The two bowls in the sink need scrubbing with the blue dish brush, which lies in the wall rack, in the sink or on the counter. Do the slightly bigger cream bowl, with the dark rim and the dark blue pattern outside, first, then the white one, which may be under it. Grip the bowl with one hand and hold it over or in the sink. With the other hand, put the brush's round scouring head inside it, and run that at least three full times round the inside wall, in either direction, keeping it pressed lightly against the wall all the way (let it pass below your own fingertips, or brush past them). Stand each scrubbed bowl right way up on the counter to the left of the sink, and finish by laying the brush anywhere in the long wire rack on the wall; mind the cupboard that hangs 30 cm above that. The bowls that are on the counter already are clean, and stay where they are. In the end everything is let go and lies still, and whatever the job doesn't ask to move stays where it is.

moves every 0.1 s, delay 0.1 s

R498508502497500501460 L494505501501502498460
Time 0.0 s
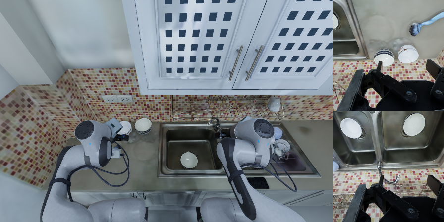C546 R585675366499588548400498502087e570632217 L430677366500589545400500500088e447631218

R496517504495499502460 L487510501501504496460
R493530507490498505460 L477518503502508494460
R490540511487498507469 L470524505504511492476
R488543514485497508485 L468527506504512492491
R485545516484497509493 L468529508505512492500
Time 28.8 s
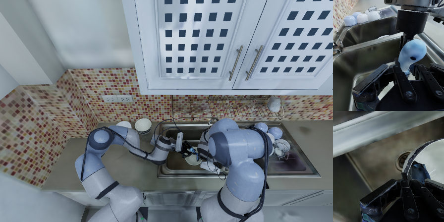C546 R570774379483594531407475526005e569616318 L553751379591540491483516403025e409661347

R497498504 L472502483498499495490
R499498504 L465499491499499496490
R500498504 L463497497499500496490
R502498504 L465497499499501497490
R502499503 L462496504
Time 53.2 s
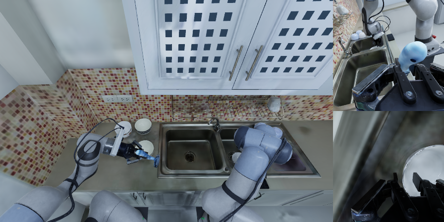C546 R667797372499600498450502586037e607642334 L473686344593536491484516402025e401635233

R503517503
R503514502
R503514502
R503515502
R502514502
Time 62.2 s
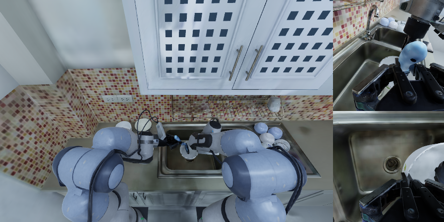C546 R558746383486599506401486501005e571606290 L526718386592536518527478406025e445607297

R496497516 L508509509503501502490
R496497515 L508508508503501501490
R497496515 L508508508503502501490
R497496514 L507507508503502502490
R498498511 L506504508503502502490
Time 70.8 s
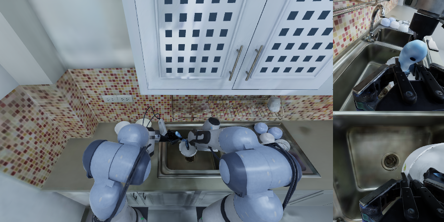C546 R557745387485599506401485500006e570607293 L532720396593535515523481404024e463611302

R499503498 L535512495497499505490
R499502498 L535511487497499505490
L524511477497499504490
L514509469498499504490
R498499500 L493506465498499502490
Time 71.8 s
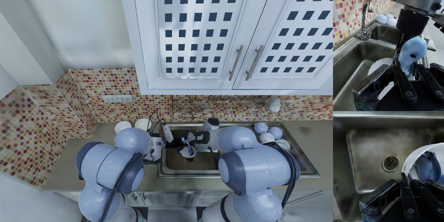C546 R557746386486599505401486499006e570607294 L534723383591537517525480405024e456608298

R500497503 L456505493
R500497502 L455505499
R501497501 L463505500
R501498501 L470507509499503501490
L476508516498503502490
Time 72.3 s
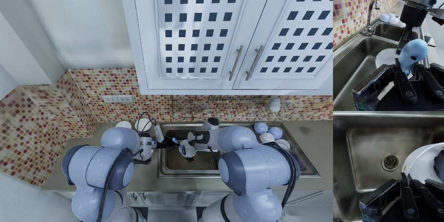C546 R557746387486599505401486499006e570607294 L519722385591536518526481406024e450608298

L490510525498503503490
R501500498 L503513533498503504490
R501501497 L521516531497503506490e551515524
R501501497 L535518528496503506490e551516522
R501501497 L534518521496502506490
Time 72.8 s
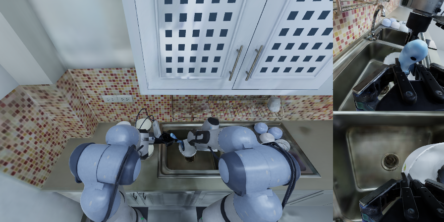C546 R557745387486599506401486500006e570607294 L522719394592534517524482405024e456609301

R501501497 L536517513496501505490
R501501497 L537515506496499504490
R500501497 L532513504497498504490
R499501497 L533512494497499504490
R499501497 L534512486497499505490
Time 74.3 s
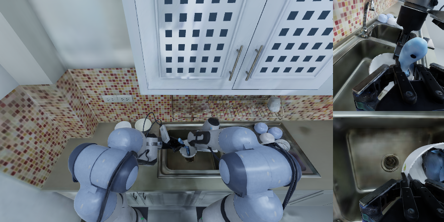C546 R556746386485599505401485500006e570606293 L526723383591537517526480405024e452608298

R502500502 L462507500
R502500502 L469507509
R502500502 L476509516499503502490
R502501502 L490510523499503503490
R501501501 L501513528498503504490
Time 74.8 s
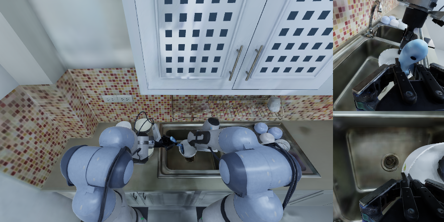C546 R557745387485599506401485500006e570606293 L517720389592534519526481405024e451608299

R501502500 L508517525498503505490
R500502499 L512518515497503506490
R500503499 L513517507496502506490
R500503499 L513514501496500505490
R500503499 L512511498496500504490
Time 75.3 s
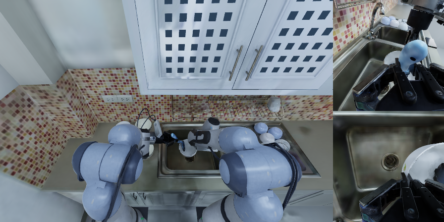C546 R557745387485599506401485500006e570606293 L521721392592535516523482404024e456609301

R500503499 L511510497496499504490
R500503499 L510509497497499503490
R500503499 L510507497497499503490
R500502499 L510506496497499503490
L508506496497499503490
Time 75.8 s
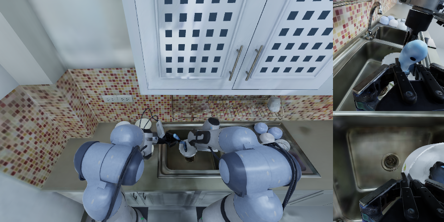C546 R557746387486599505401486500006e570607293 L525721391592536515523482404024e457609301

L506505497497499503490
L504504498497498503490
L502504499497498502490
L502503499497498502490
L501503499497499502490
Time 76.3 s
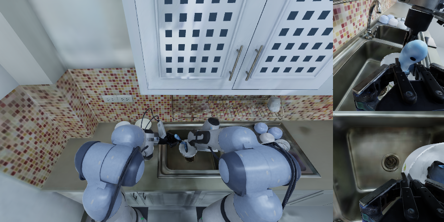C546 R557746387486599505401486500006e570607293 L525722391592537515523482404024e457609301

L501503499497499502490
L501503498498499502490
L501502498
hold
hold
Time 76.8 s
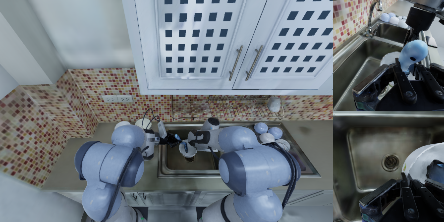C546 R557746387486599505401486500006e570607293 L526722391591539515525480405024e457609301

hold
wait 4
L498492498
L497484498
L495469496
L493457494
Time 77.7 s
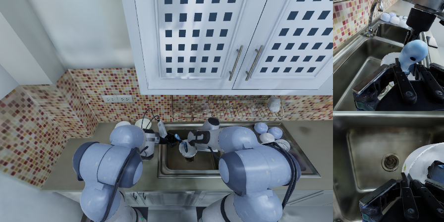C546 R557746386486599505401486500006e570607293 L525719391590540516525480405024e451608298

L493453493
L487450495
L483452497
L479456501
R497499499500499500494 L473460506
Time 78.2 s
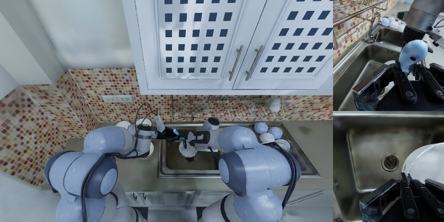C546 R557746386486599505401486500006e570607293 L521703391591539516525480405024e436607291

R494498497500498501494 L469464510
R491497496 L467466514
R492497496 L476475512
R483493491500496504494 L476475513
R474490486499494507494 L475476513499503500490
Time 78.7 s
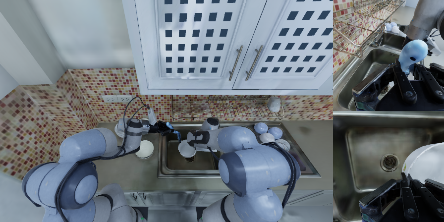C546 R555746386485599505401486498006e570606293 L510691395591538518526481405024e425608285

R465487481498492509494 L470473516499503500490e504499497
R469488482498494509494 L475478514499503500490
R465486480498494510494 L474478515
R460486477498493511494 L473479515498503501490
R454485474498491512494 L470477517498503502490
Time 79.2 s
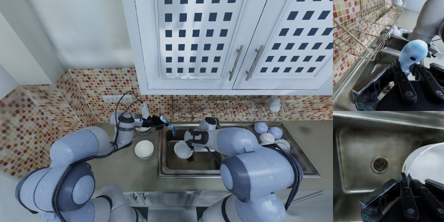C546 R545742382478598501403478488006e570606290 L501682401591537517525481405024e423608282

R460487477498493510494 L474482514498502502490
R459487477499492511494 L473483516498502502490
R458487476499492511494 L473483516498502503490
R454486475499490512494 L469481518498503503490
R461488478499492511494 L474486516498503504490
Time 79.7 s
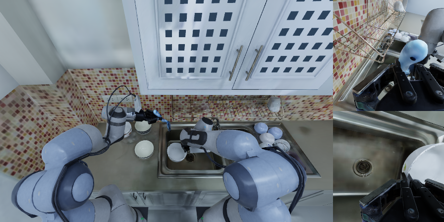C546 R529738375468595495408468476006e571605286 L489671406592535518525481405024e422608282

R460488479499492511494 L473488519497503504490
R458488479500491511494 L472490521497503505490
R453487478500490512494 L470489524497503506490
R460488482500492511494 L475494522497502507490
R458488483500491511494 L477494522497502507490
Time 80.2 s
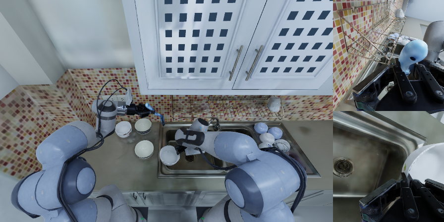C546 R515735369460591491416459465006e570605284 L478662412593533518525481405024e424608285

R456488485500490511494 L477494522497503507490
R450487485501489511494 L475492523497503507490
R457488489501491510494 L480494521497502506490
R455491490501491509494 L487496521497502506490
R453493492501490509494 L494498518497502505490
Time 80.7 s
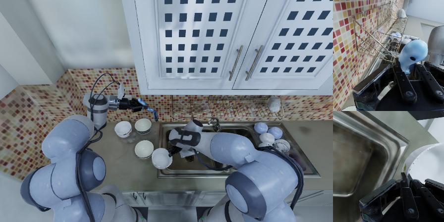C546 R502732365454588487425454454006e569605284 L469657416592535517525481405024e429607290

R449494492501488509494 L495499517497502505490
R456497495500490508494 L497501515498502505490
R454501498501490507494 L500502512498502504490
R452504500501489506494 L502504509498502504490
R447505500502488506494 L503505507498502504490
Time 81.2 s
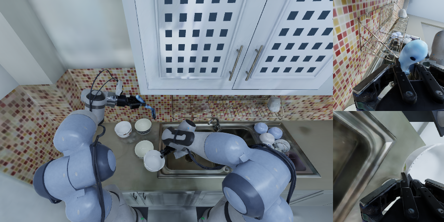C546 R488729362450585483436451441006e566606287 L467656419592536517525480405024e435607295

R454505500501491505494 L502505505498502503490
R452507502501490504494 L502504505499502503490
R451508504501490503494 L502506505499501503490
R446509505502488502494 L503509505498501503490
R453509505501491502494 L504510503498501503490
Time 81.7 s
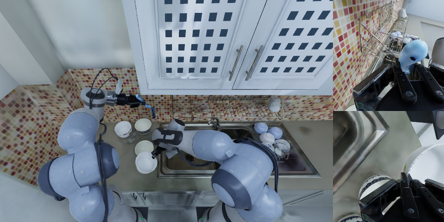C546 R473729361451585480447453430006e558607292 L466654420592537516524480405024e438608297

R453512505501490500494 L503509502
R453515507502489498494 L501506501
R451517509503488496494
R458515508502490496494 L498498498
R457517508501491494494 L498496498
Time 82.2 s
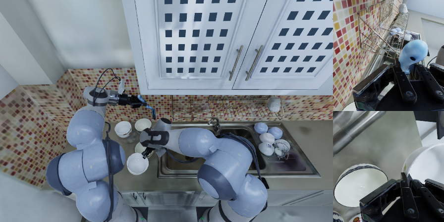C546 R457732362456587477457458421006e548611299 L467658421591540515524479405024e441608299

R456519508501492492494 L499496498
R452520508501491491494 L501497498
R458517507500493493494 L502498498
R457519507500494492494 L502498498
R457521508500494490494 L502498498
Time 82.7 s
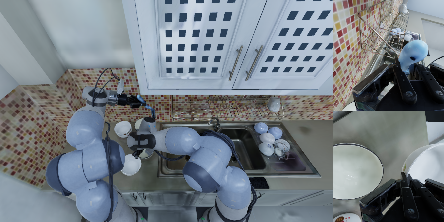C546 R442737365469592478463467413006e536619306 L467657421591540515525479405024e441608299

R453522508501493488494 L502498498
R459519506500495490494 L502498498
R457522506500496491494 L502498498
R458525506500496490494 L502498498
R456526507500496490494 L502498498
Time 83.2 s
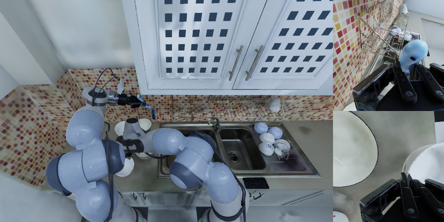C546 R429741365481596479466474409006e525627310 L467657421591539515524480405024e440608299

R465522506500498492494 L501499498
R467524504499499495494
R472524503499500496494 L500502499
R475523502498500497494 L500503500
R478521501498501498494 L500502500
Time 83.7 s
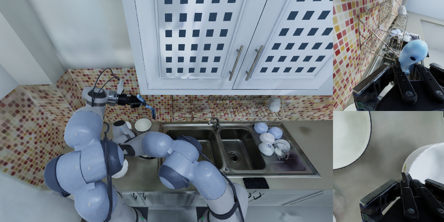C546 R418748366488597481468478408006e516638313 L467656420591538514524479405024e440608299

R483517501
R487517500
R490516500498501498494
R492515499498501498494
R492515499498502498494
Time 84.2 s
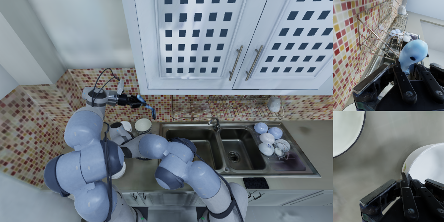C546 R413752366489598481469478408006e512643314 L467657421591538514524479405024e440608298

R492515498498502499494
R494513498498502499494
R496513499498502499494
R496513499
R497512500
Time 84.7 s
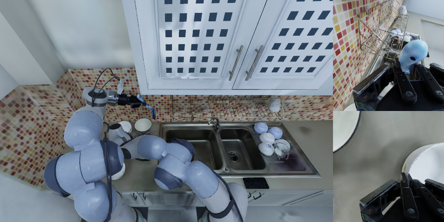C546 R412755366489598481468478408006e510645315 L467656421591538515524480405024e440608298

R497510500
R497509500
R496508500
R496508500
R496508500
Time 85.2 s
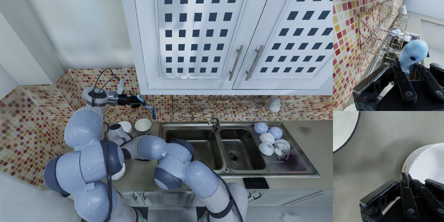C546 R412756366490598481468478408006e510646315 L467657421591539515524480405024e440608298

R497507500
R498505499
R498502499
R500501498
R502501498
